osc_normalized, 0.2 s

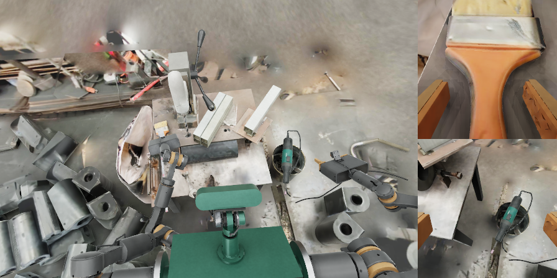R 408 -452 332, 71 23 -67, 26 -96 -6, 69. L 641 262 182, 69 18 -71, 24 -97 -1, 45. Camera 35 44 1333, 45 -1 -89, -7 -100 -2

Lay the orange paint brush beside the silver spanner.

[0.000, 0.000, 0.000, 0.000, 0.000, 0.000, -0.93, 0.008, -0.002, 0.005, 0.002, -0.007, -0.001, 1.00]
